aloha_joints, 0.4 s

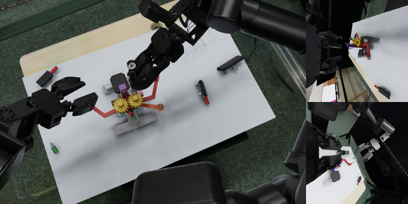R joints -101 -50 87 -99 -87 52 51, 408 -28 276, -23 80 -55, 89 -6 -46, 18. L joints -89 72 -73 -125 -97 -47 20, 439 100 262, 29 -74 -61, 92 39 -2, 35. Camera 131 40 1046, 25 -12 -96, -39 -92 1
[-1.550, 1.265, -1.276, -2.179, -1.690, -0.816, 0.349, 0.43, -1.766, -0.873, 1.521, -1.724, -1.517, 0.899, 0.888, 0.22]

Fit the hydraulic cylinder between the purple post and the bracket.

[-1.418, 1.426, -1.332, -2.324, -1.658, -0.639, 0.102, 0.44, -1.742, -0.881, 1.553, -1.681, -1.624, 0.979, 0.925, 0.00]
